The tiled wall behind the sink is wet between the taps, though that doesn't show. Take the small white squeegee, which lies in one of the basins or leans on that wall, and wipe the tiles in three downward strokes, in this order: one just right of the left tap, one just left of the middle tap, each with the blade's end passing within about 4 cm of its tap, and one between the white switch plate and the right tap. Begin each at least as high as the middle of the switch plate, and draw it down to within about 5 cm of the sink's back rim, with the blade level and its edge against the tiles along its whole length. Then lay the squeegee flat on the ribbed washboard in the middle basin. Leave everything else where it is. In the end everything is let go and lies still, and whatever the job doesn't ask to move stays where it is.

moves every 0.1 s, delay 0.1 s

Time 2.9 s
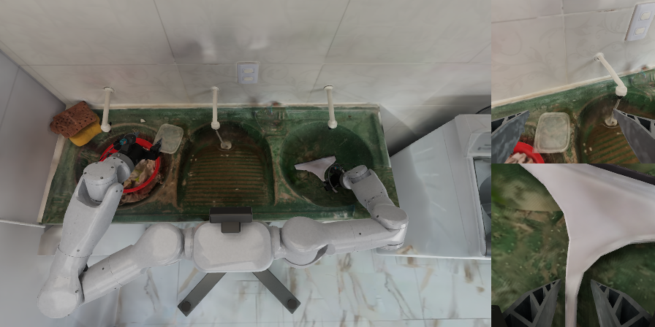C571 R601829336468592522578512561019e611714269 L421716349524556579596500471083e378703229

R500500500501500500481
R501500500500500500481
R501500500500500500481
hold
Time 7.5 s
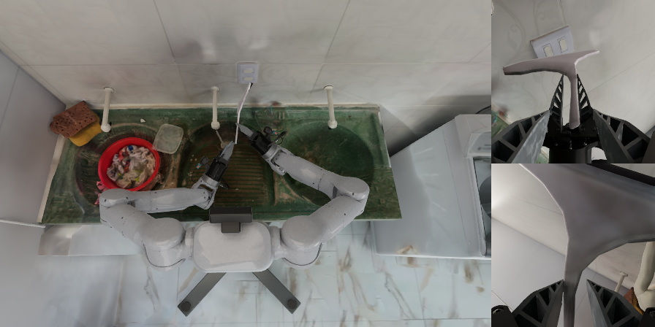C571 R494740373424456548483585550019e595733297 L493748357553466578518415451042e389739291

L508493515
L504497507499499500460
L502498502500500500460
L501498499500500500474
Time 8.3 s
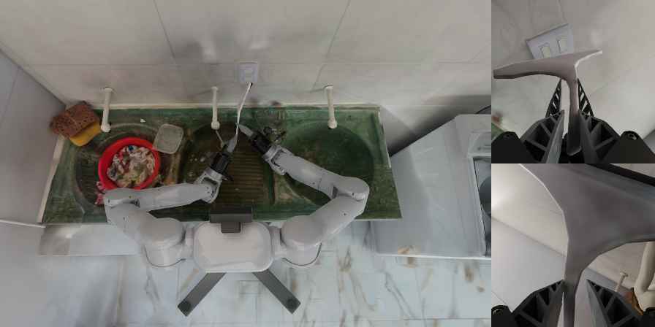C571 R494740373424456548483585550019e595733297 L496746362552466578518415451013e391741292

hold
hold
hold
R500500500500500500523
R500500500500500500523
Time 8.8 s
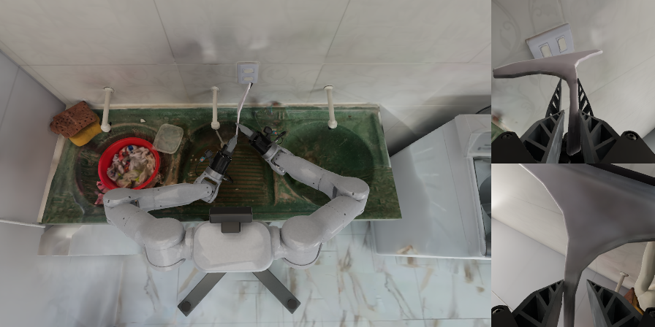C571 R494740373424456548483585550021e595733297 L496746362553467578518415451013e391741292

R500500500500500500518
hold
hold
hold
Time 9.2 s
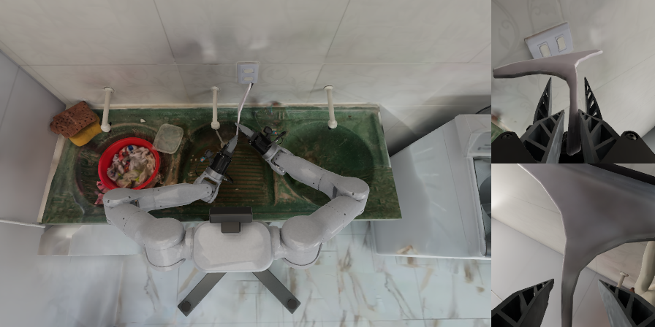C571 R494740373424456548483585550041e596733296 L496746362553466578518415451013e391741292

hold
R511506493
R522513486
R536514486498501500500 L487497503504499504490
R543509488497501500500 L474493506508499507490e483490481
R555499491496503501500 L459483510512498513490e474477474
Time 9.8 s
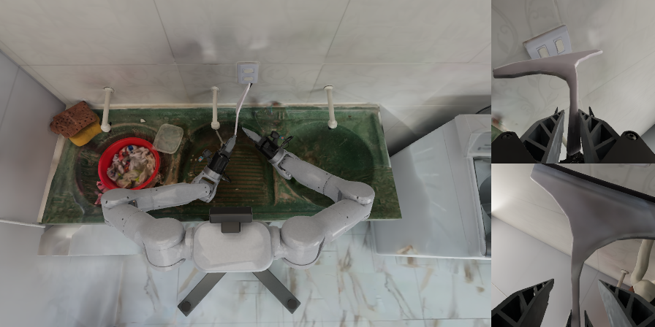C571 R503742368425455548481585550041e599731291 L494745362554465576521417447013e388738290

R563493493494505503500 L449476513514496517490
R567490494495506503500 L443471514515494520490
R568489494496505502500 L441471514515493521490
R568488494495505502500 L437478514511491520490
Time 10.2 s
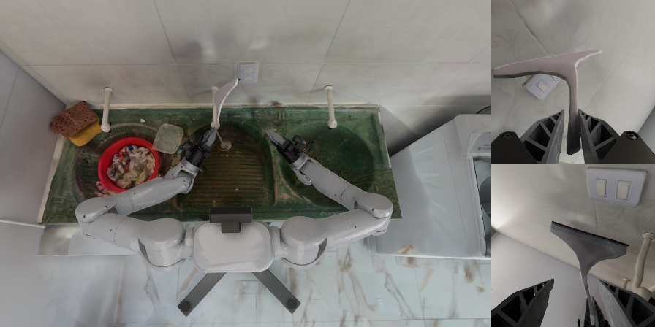C571 R527738365429454554478587545041e607723278 L473736367560465572542437435013e378725278

R568488493495506502500 L435484513509490520490
R567489492496506502500 L433493512506489519490
R568490492496506502500 L432497512505488518490
R568490493495506502500 L432501511504489518490
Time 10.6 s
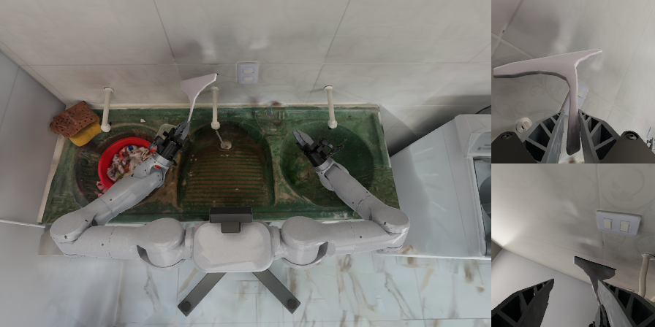C571 R556732361436454561476588540041e612712265 L444732372558475578568463437013e372710264

R568490492495506502500 L432502510503489518490
R564490492496506502500 L431502510503488518490
R561490493496506502500 L432501510503488518490
R548492494498505502500 L432500511504489518490
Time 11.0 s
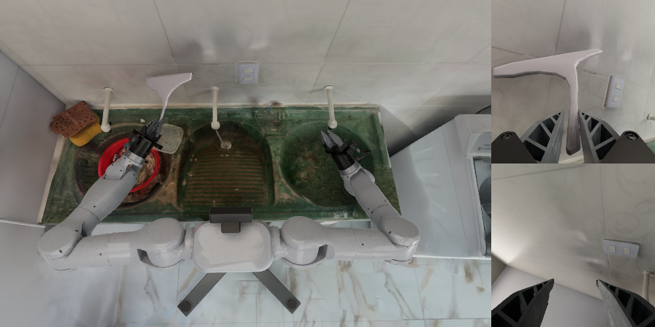C571 R579728359441455568474589536041e613706258 L420733376552485584582482446013e372704256

R538494495499505501500 L431498511504489518490
R519498498 L435496512505489518490
R508500499 L440493513506490517490
R502500499 L456493515505492512490
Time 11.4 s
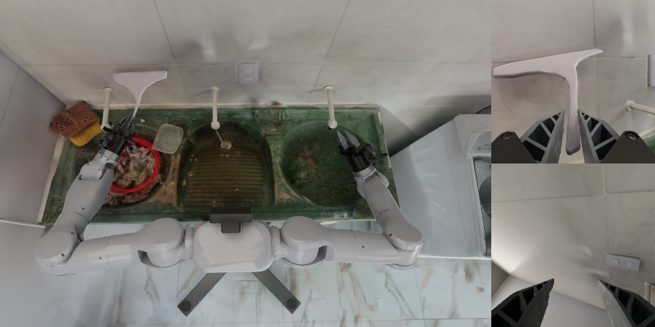C571 R591726357445455571474590536041e612704255 L394733380542492590591509459013e372702253

L471494517504494508490
L489497511503498504490
L496498504
hold
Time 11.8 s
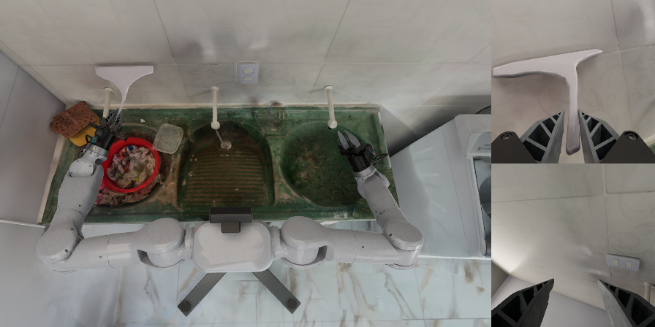C571 R591726357445456571474590536041e612704255 L383732384537492593592520465013e372703255

hold
hold
L500505506499499500490
L500510511497498500490
L500514510495498501490
